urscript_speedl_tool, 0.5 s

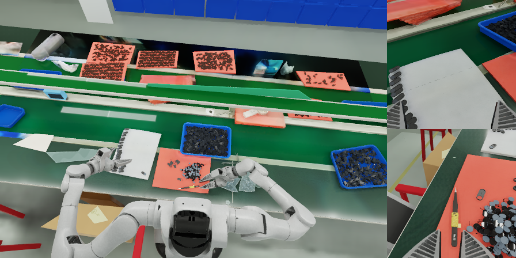R 84 1369 385, -72 69 -11, -14 1 99, 26. L -391 1273 532, 41 69 60, 83 0 -56, 119. Camera 1424, 2 87 49, 100 -3 0

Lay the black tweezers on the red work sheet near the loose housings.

speedl(in_tool([0.033, 0.003, 0.087, -0.02, 0.00, 0.02]), a=5) # right
rq_move(196) # right
speedl(in_tool([0.000, 0.000, 0.000, 0.00, 0.00, 0.00]), a=5) # left
rq_move(2) # left
